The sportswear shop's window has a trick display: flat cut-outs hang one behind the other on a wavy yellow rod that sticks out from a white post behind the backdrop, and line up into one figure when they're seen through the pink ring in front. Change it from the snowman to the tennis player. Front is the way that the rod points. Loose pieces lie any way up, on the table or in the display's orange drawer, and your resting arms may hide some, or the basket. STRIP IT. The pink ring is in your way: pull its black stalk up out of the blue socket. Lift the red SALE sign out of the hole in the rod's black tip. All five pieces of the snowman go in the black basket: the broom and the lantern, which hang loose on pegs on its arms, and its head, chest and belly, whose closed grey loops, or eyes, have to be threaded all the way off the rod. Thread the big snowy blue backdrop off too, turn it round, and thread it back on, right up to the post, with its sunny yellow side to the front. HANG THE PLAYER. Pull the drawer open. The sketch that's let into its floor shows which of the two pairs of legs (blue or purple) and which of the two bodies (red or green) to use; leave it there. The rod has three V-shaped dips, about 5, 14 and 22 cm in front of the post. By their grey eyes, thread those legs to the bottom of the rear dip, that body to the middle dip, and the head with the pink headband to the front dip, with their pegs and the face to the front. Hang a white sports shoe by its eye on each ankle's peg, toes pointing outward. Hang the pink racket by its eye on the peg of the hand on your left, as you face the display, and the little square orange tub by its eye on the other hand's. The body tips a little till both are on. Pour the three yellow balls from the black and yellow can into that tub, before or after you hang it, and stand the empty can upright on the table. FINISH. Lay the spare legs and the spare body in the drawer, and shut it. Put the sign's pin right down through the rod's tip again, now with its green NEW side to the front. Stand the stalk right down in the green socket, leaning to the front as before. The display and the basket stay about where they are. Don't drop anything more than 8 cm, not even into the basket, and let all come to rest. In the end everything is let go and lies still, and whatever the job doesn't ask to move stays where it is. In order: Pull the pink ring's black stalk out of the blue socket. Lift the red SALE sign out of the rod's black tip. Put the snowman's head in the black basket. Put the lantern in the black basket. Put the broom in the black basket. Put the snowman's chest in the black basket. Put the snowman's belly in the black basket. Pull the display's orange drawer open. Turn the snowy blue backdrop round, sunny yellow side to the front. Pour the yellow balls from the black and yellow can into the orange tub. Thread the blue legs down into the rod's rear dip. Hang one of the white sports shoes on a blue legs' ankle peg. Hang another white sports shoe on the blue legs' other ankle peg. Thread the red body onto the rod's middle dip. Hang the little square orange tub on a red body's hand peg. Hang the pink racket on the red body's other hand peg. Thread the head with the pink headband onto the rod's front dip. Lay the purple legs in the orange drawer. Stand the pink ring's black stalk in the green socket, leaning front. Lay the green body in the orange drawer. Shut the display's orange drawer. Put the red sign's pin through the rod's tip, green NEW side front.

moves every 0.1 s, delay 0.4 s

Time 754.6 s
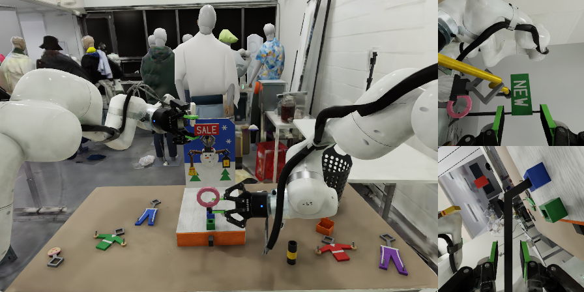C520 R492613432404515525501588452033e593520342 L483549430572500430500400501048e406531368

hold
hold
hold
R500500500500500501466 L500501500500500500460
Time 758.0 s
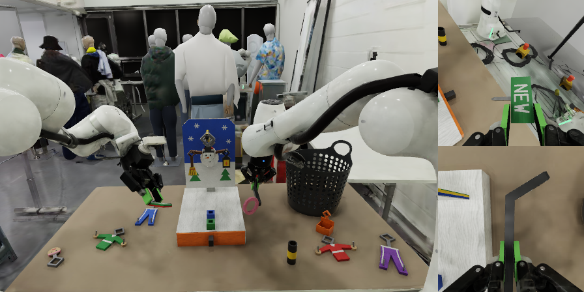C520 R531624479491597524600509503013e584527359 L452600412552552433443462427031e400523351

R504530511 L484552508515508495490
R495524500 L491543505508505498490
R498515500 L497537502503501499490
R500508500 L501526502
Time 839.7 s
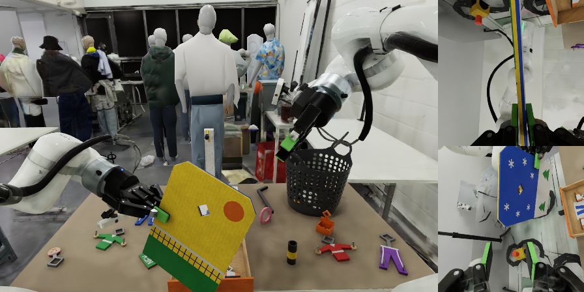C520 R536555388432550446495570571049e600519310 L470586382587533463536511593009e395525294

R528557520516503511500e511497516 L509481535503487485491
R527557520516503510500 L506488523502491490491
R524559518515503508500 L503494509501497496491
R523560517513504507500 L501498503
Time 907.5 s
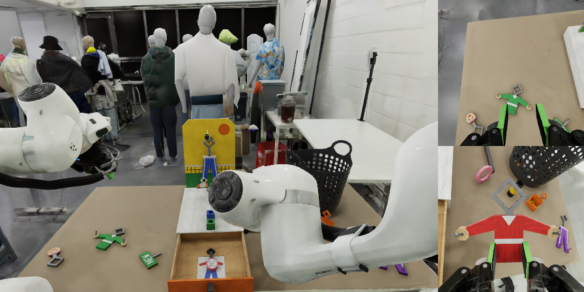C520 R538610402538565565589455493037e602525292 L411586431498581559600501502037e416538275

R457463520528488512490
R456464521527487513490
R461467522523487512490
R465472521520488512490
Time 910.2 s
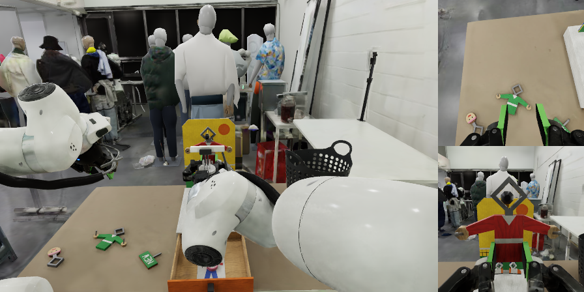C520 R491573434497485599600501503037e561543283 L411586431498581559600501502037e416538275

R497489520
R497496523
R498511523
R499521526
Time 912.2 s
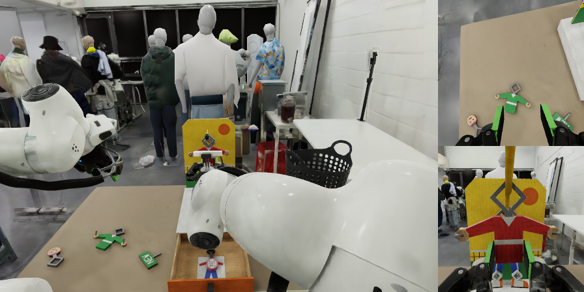C520 R489586459497485599600500503047e541550302 L415587429500582557599507490049e413538275

R522514474495504497500 L531517492495530511500
R541522487491508496500 L531517491495529511500
R551527493489511495500 L531517490495530511500
R558531495488514496500 L531517491495530511500
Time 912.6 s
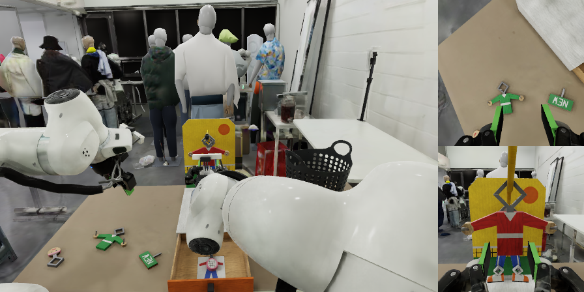C520 R489588454497485599600500503054e544549299 L428595425506587549583522450050e405533279

R556530494488514498500 L531517491495530510500
R555530490488515500500 L530518491495530510500
R556530490488516501500 L530517490496530510500
R555530488488517502500e513488506 L531517490496530509500
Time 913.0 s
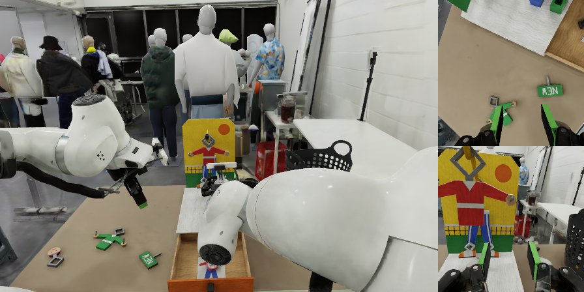C520 R507597449509498600599493491054e551542296 L442602421510592538549529417050e399528286

R554530487488516504500e511489507 L531517490497530509500e496490531
R554531484489516506500 L530518490497531508500
R554531483489517508500 L530518490497531508500
R553530482490517509500 L529518491498531507500
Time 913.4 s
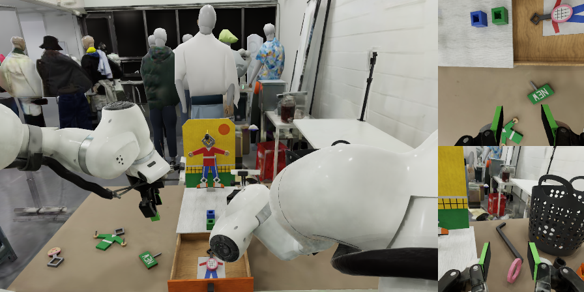C520 R530610447530515594595490471054e557536300 L454610416511596527503527404050e396523297

R552529481491516510500 L529518491498531507500
R549527480493514510500 L530519491498531507500
R545526480495513510500 L530518492498532507500
R531518485497509507500e504499499 L530519493498532506500
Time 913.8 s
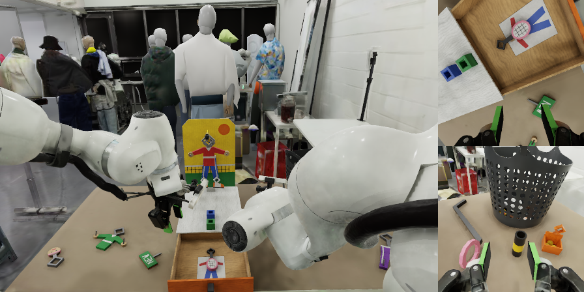C520 R553623441549533581586493450054e562531304 L467617411509598518456520412050e396520308

R520512489498506505500e501500497 L530519493497531506500
R507504495500502502500 L529519495495529505500
R503501498 L530518496493527505500
L521513499494520504500
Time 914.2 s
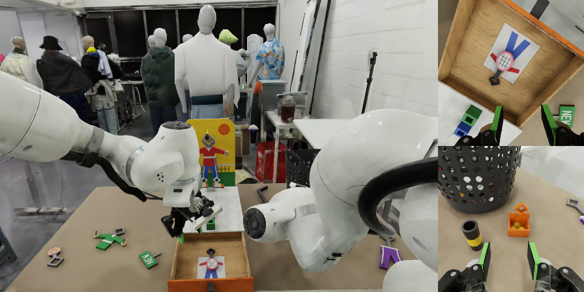C520 R573634434559547566575499434054e567528307 L479625407506599512419512442050e401519320

L515509500495513503500
L506503500498506501500
L503501500
L500501500
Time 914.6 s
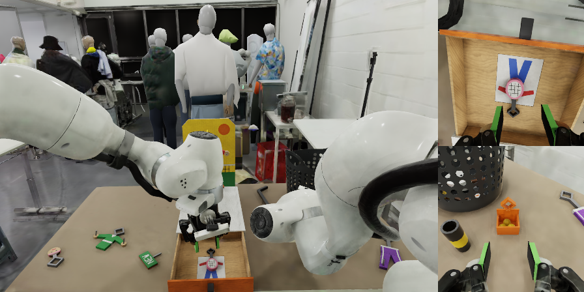C520 R576636433560549563573501431054e567528307 L489632405502600504403503476050e407519331

hold
hold
hold
hold
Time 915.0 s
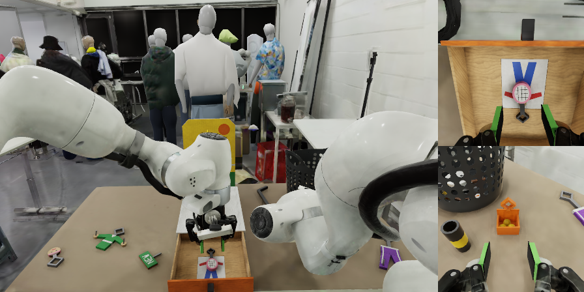C520 R576636433560549563573501431054e567528307 L493633405500600500401500487050e410520336

hold
R509507508500500500508 L499512500499501500500
R517514517499500500508 L498523500499502500500
R524521525499500501506 L499528501
R523521528 L500523502
R517516522 L501517502
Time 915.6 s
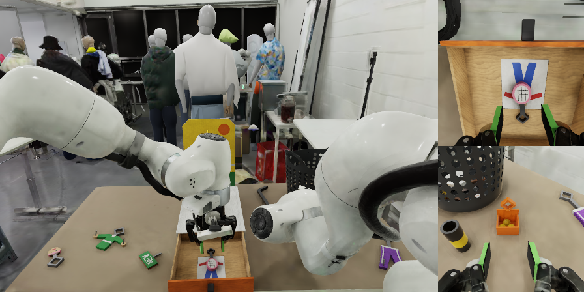C520 R577636433560549564573501431055e566528308 L493634404500600500401500487050e410520336

R512513516 L501516501
R507508512 L501511501
R509508511 L500503501
R505504508 L500499501
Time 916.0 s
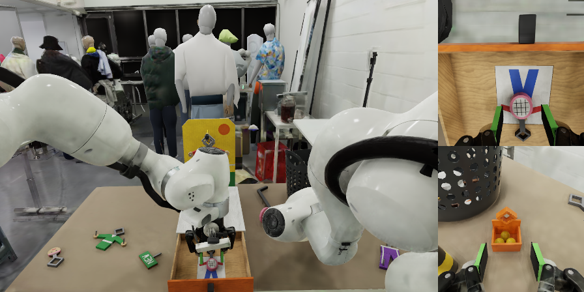C520 R586643442560550563572500431062e561528320 L492644404500600499401500489050e412521340

R501501504
R498499501
hold
hold
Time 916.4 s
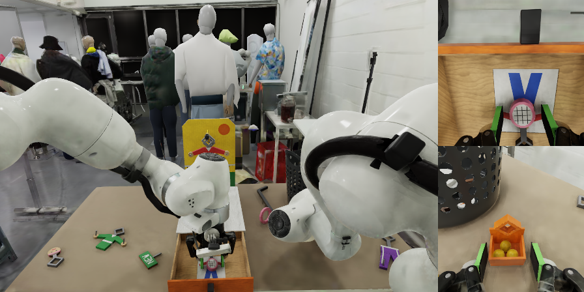C520 R590647446560550563573500431062e557530327 L492647404501600499401501489050e413522342

hold
R500499501500500500460 L501500500500501500460
R500499501500500500460 L501500500500501500460
R500499500500500500460 L500500500499500500460
R500500500500500500460 L500500500499500500462
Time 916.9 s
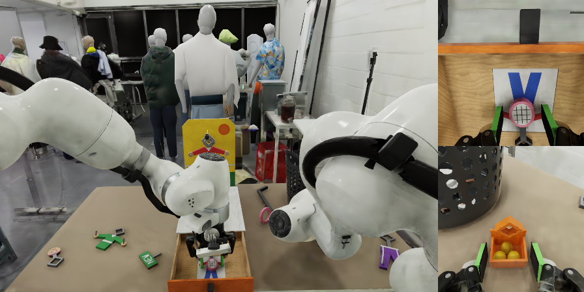C520 R590647447559550563573500431062e557531327 L492647404500600499401500489050e413522342

R500500500499500500460 L500500500500500500467
R500500500499500500460 L500500500500501500467
R500500500500500500460 L500500500500500500467
hold
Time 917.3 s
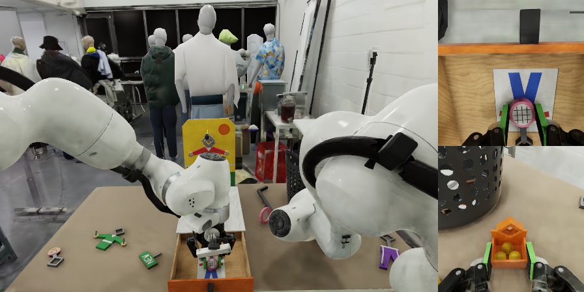C520 R590647447559549563573501431046e557531327 L492647404500600499401500489034e413522342

hold
hold
hold
hold
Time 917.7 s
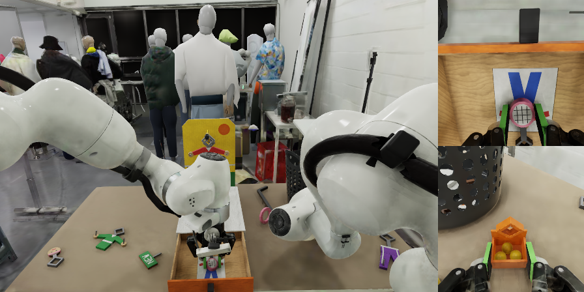C520 R590647447559550563573500431046e557530328 L492647405500600499401500490034e413522342

L500489499
L500477499
L499464500
L498461500501500501490
L497469511510500504490
L496475519518500507490
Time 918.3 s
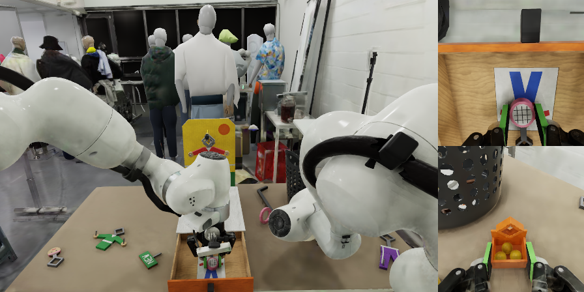C520 R590647447559550563573500431046e557531327 L493645405500600499401500489034e413522341

L496478528526499510490
L495478532529498510490
L493476535532498508490
L491476533532499507490
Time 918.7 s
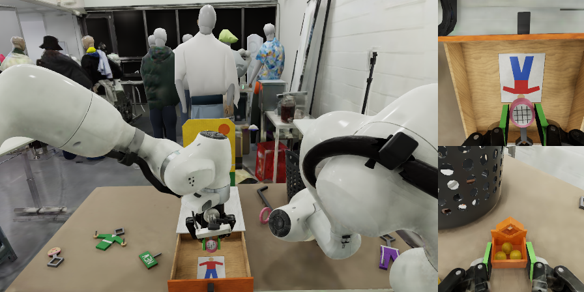C520 R590647447559550563573500431046e557531327 L492632406499600504401499489034e409520335

L489474532533501505490
L488473531533502504490
L487471530533503502490
L485470529533503501490
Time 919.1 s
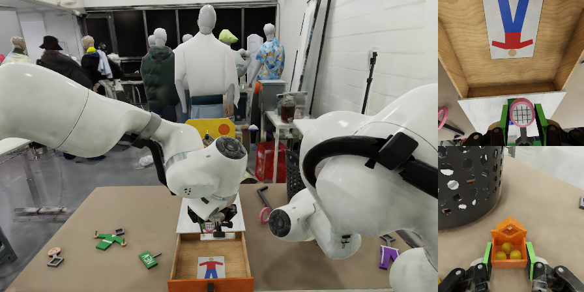C520 R590647447559550563573500431046e557531327 L490622421484587547402490485034e409520332

L484469528533505499490
L483467527533507499490
L483468525529508498490
L485470523527508498490
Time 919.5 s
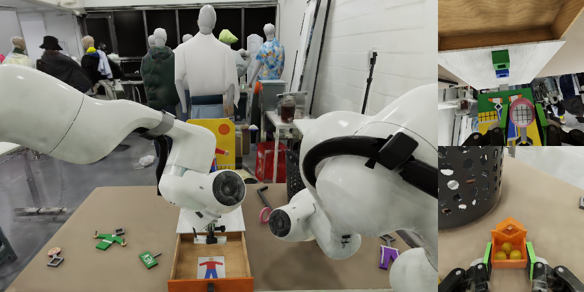C520 R590647447559550563573500431046e557531327 L485612432481560578402491483034e408519329

L489477517519506498490
L492485511513504499490
L498492505506502499490
L500496502503501499490
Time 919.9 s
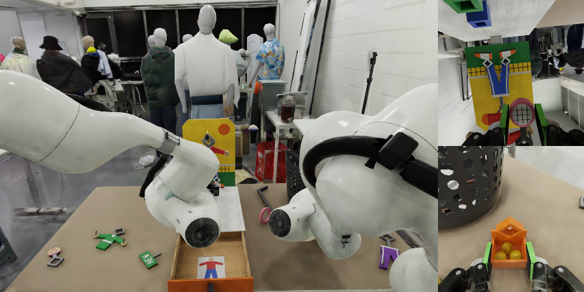C520 R590647447559550563573500431046e557531327 L478597444490516598400498490034e407519326

hold
L500498500
L500498500
L500498500
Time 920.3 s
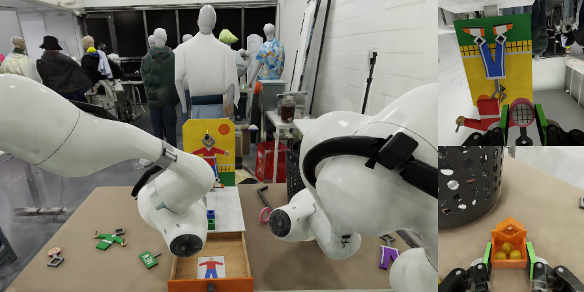C520 R590647447559550563573500431046e557531327 L475592448495500600400500495034e407519327

L500498500
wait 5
L500501505499501500490
L500502510498501500490
L499503513
L500503513498500500490
L502503511
